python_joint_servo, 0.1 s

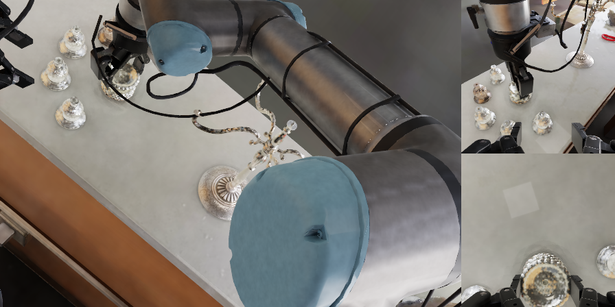R joints 115 -55 85 -120 -90 -21, 562 -14 46, 0 0 -100, -72 69 0, 61. L joints 53 -83 133 -180 -112 -155, 447 122 161, 24 -67 -71, -94 -34 0, 63. Camera 0 -1 847, 50 -25 -83, 15 -92 36
right.servo_j([2.006, -0.957, 1.485, -2.099, -1.573, -0.367])
right.gripper.move(0.061)
left.servo_j([0.918, -1.450, 2.326, -3.147, -1.963, -2.710])
left.gripper.move(0.063)

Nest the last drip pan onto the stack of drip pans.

right.servo_j([2.007, -0.954, 1.487, -2.107, -1.572, -0.366])
right.gripper.move(0.021)
left.gripper.move(0.062)
